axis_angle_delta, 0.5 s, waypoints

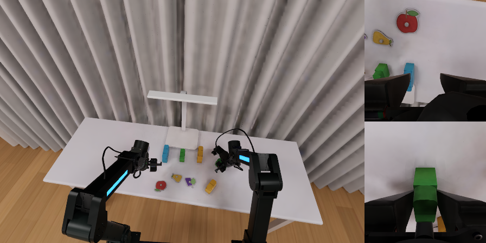R 421 -188 28, 26 22 -94, -65 76 0, 29. L 317 211 159, 37 -5 -93, -4 100 -7, 48. Camera -80 12 983, 65 4 -76, 7 -100 1

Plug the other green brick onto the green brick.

right position: 0.3 2.2 7.8; rotation: 0.23 0.09 -0.97 6.1; gripper: 0.0
left position: 0.0 0.0 0.0; gripper: 4.8
